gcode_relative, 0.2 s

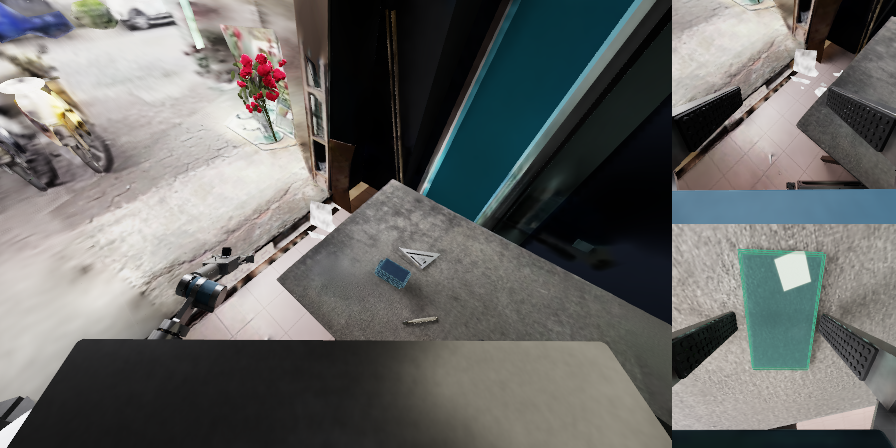R 208 -451 12, 0 -1 -100, -89 -46 1, 91. L 560 392 364, 72 1 -70, 1 -100 -1, 93. Base. Camera 52 2 1166, 64 0 -77, 0 -100 0

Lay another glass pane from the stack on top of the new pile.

T1 G91 G1 X-1.8 Y0.9 Z-0.6 A0.1 B0.2 C0.0 S92.9
